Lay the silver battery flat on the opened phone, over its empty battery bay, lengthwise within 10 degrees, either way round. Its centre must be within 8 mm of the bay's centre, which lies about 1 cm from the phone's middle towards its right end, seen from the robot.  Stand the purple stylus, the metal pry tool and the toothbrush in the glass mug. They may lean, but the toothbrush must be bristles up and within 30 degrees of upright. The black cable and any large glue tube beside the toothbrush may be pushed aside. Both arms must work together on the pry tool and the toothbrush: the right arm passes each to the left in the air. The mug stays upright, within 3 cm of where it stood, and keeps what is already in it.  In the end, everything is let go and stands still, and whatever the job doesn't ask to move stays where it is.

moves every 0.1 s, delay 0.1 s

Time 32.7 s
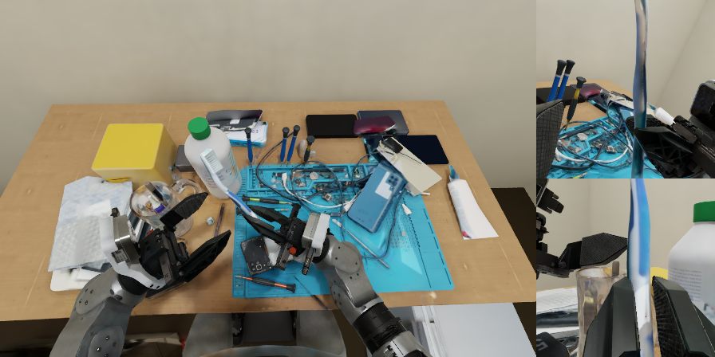C563 R493580281413467537538501592009e551583227 L484570280575479562552462424079e456580205

L510487512500500500468
L510487512500501501478
L510488511500500501468
L510488511500500500478
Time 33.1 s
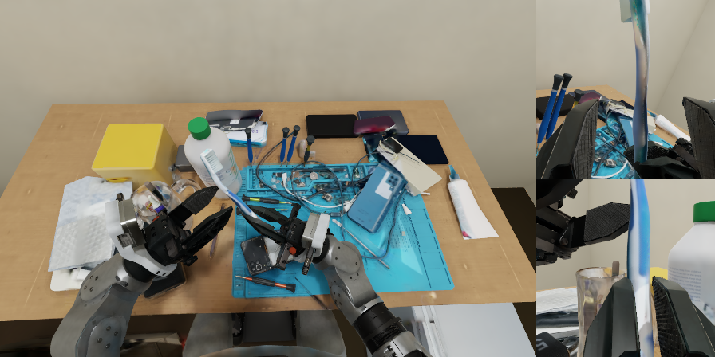C563 R493580281413467537538501592009e551583227 L487566284576478562552463423040e455581209

L507492507499500500466
L503496504499500500476
L502499500500501500489
L502499499500502500491
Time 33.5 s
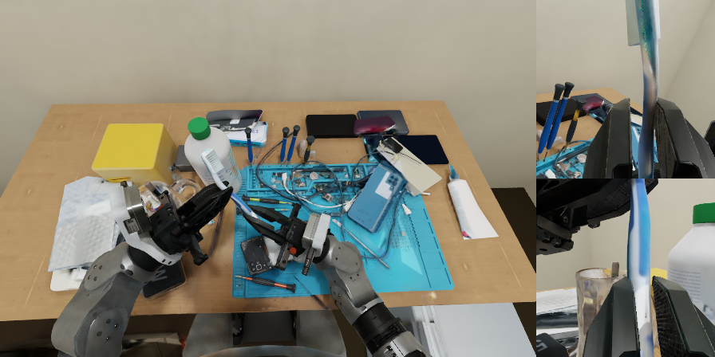C563 R493580281413467537539501592009e551583226 L489564287575479563553462424010e455582212

L502499499501502500491
L501499499501501500491
L501499499
hold
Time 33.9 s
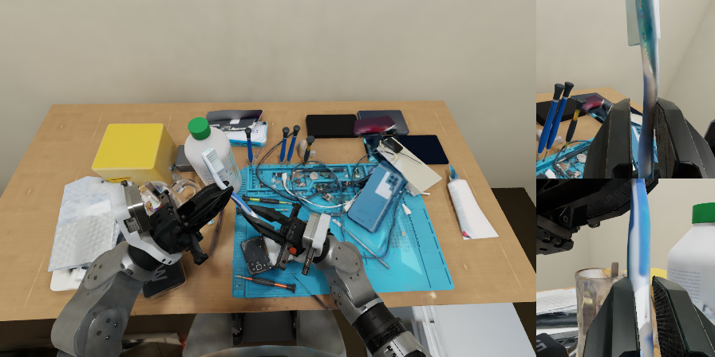C563 R493580281413467537539501592009e551583226 L489564287575479563553462424010e455582212

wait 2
R500501501500500500515
R500501501500500500515
R501501500500500500512
R501498499 L498501503
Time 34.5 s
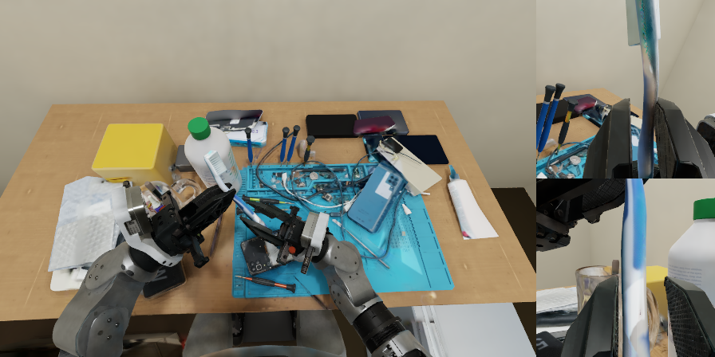C563 R492581281413468537538502592022e550583227 L490563286576478561551463422010e455582212

R501498500 L498501503
R501498500 L499500502
L499500501
hold
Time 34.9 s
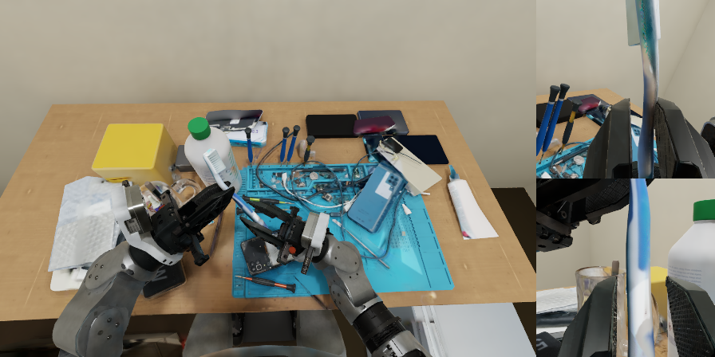C563 R492581281413467537538502592023e550583227 L489563286576478562552463423010e454582212

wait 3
L483488502500500502491
L466475505501500504491
L455465507504500510491
L451463507506499514491
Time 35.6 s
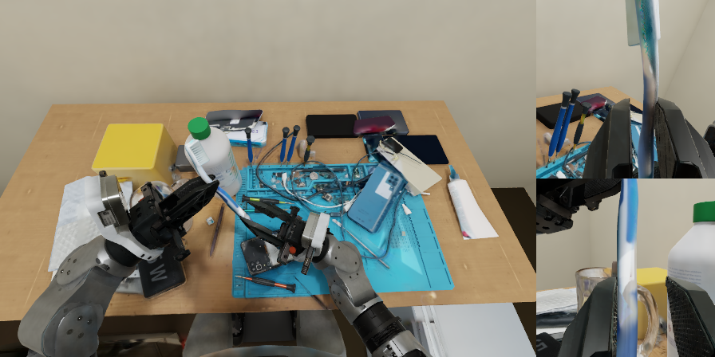C563 R493580281413467537538501592023e550583227 L483559288577482561554467422010e448580215

L449463508508498517491
L448463508508497516491
L447463509508497516491
L446462509508497517491
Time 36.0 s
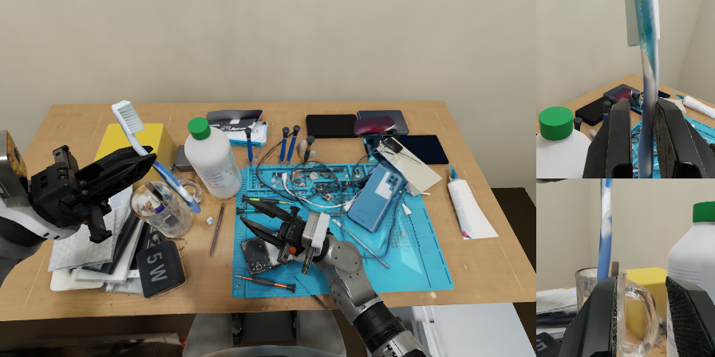C563 R493580281413467537538501592023e551583227 L467547289580495559558487420010e433571222

L462474507506497510491
L477486505504496504491
L490495502502497499491
L493495502502498500491
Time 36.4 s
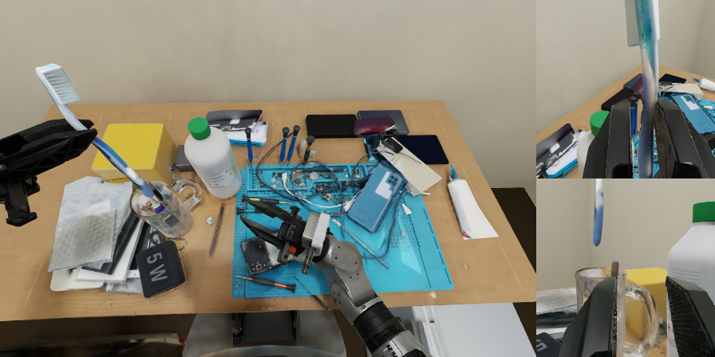C563 R493580281413467537539501592023e551583227 L458540291580501559559497420010e427562225

L493496502
L493496502
L495497502
L497498501
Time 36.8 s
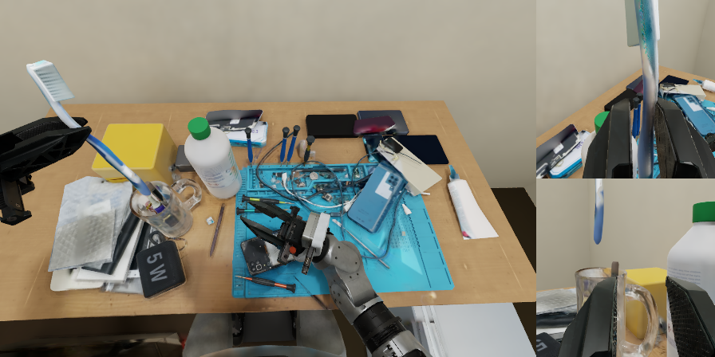C563 R493580281413467537539501592023e551583227 L456539291580500560560498420010e427562225

L499499501
hold
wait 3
L500515500
L500530500499500501491
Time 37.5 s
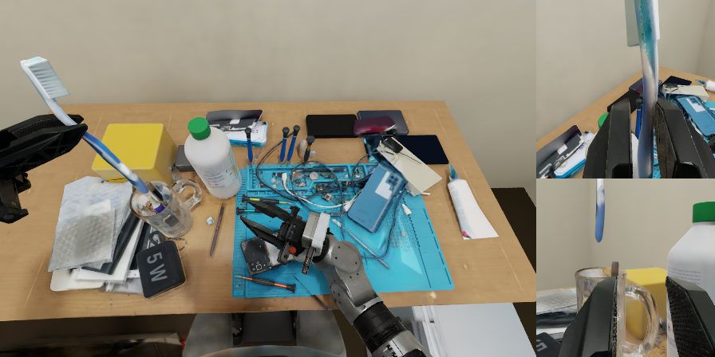C563 R493580281413467537539501592023e551583227 L456539291579500561561499421010e427563225

L501530500
L504531501498500503491
L505536502497500504491
L505535502496501503491
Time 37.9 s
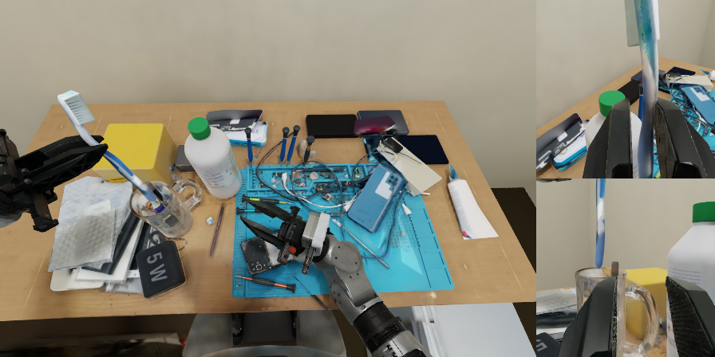C563 R493580281413467537539501592023e551583227 L456549292579502562562499421010e430567223

L505536502496501504491
L505539503496501505491
L505537502496501505491
L506538502496501505491
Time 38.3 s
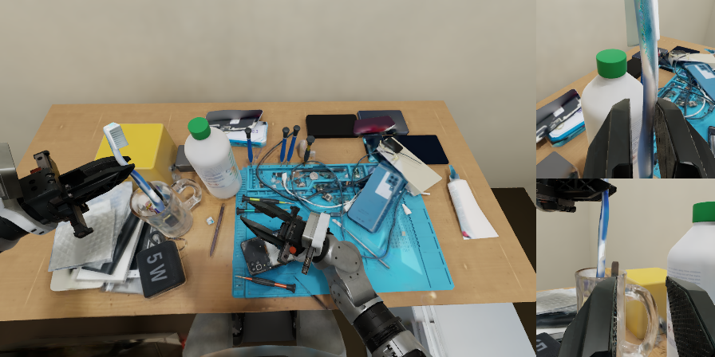C563 R493580281413467537539501592023e551583227 L456561293578509562562498422010e432570221

L507540502496501505491
L506537502496501504491
L505526501498501503491
L504516500
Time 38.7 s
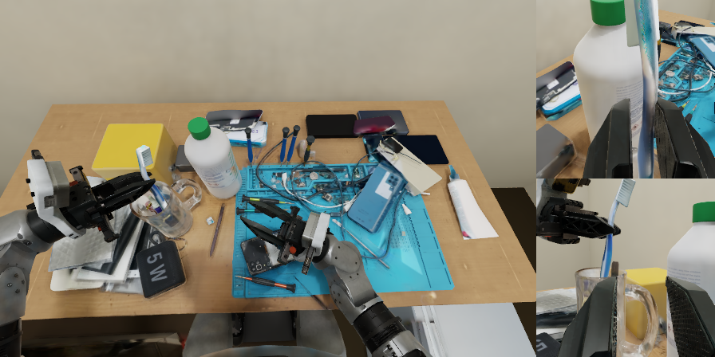C563 R493580281413467537539501592023e551583227 L458573294578515561562498421010e435573221

L504511500
L504509500
L504505500500501499514
L504502499500502499511
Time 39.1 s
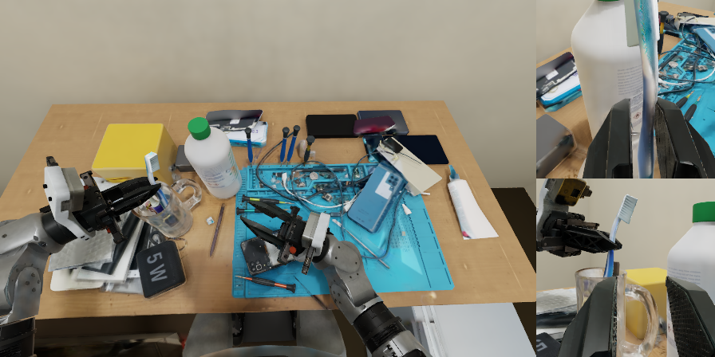C563 R493580281413467537539501592023e551583227 L458577294577517561562499422011e436574221

L504500499500502499508
L504500499
L504500499
L504500499
